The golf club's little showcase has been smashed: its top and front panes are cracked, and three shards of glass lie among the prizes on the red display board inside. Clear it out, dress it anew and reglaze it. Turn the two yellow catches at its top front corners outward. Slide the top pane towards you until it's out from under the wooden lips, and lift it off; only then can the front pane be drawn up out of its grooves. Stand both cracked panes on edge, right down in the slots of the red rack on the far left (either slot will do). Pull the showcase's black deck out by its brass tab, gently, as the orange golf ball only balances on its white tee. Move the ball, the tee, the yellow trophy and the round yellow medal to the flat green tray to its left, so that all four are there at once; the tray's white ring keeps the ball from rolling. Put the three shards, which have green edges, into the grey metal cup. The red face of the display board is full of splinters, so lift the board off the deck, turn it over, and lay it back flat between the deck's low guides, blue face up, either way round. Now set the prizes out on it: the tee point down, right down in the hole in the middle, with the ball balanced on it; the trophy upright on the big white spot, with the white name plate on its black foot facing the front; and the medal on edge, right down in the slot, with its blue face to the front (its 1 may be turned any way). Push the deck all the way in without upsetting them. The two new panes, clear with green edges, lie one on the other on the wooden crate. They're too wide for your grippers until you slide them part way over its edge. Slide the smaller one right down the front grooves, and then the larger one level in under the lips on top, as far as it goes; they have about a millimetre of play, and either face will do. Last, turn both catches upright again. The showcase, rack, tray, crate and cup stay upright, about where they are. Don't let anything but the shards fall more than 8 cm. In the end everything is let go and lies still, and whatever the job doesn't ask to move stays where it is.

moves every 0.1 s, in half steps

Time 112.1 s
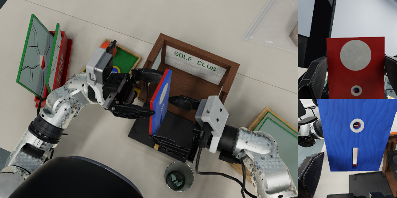C569 R506634294408515537539519590083e556622231 L507614297584453474462481410070e441647273

hold
R500500500501500502478
R500500500501500502478
R500500500500500500488
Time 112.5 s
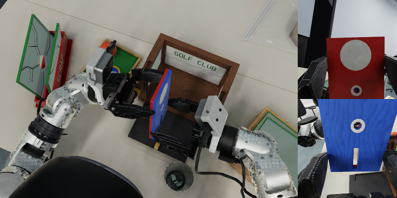C569 R505634294408514536539519590070e556622231 L507614297584453474462481410070e441647273

R500500500500500500492
R500500500500500500492
R500500500500500500491
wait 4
L500500500500500500514
L500500500500500500514
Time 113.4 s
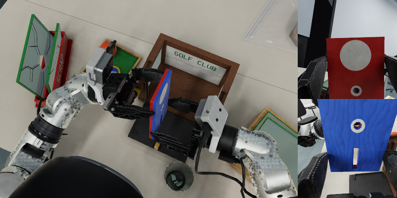C569 R505634294408514536539519590070e556622231 L507614297584453474462481410076e441647273

L500500500500500500510
hold
hold
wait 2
L485510506
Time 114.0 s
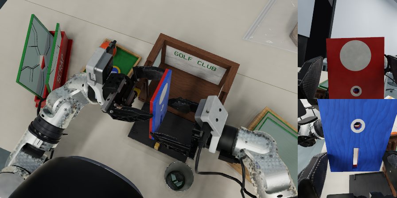C569 R505634294408514536539519590070e556622231 L507614297584453474461481410082e440646273

L467520510
L456526519
L452526521
R519500492498502492490 L458516524515500512500
